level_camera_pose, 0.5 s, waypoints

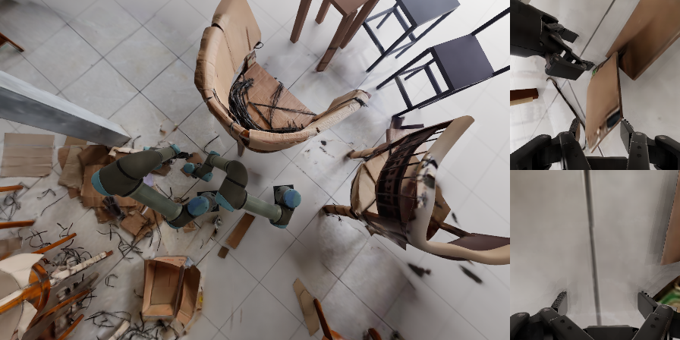R -380 1317 120, 12 99 5, -69 5 72, 87. L -514 1250 234, 73 69 2, -68 72 -8, 53. Camera 1323, 4 99 9, 100 -4 0
R405829280512599505431505572087 L372813308573569502432572492053

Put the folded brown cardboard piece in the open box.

R405829280512599505431505572088 L373809300545566441450574544053
